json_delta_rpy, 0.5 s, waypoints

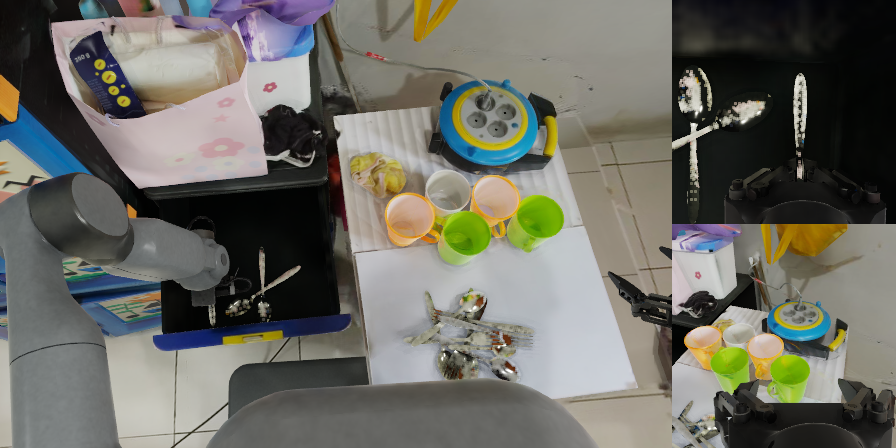R 296 -465 246, 76 27 -59, 35 -94 2, 89. L 426 253 -211, 9 13 -99, -9 99 12, 8. Camera 102 -17 976, 36 -2 -93, -6 -100 0

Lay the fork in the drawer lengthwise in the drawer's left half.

{"left": {"position": {"x": 1.3, "y": 0.6, "z": -11.7}, "rotation": {"roll": 0.3, "pitch": 0.1, "yaw": -2.3}, "grip": 0.00}}
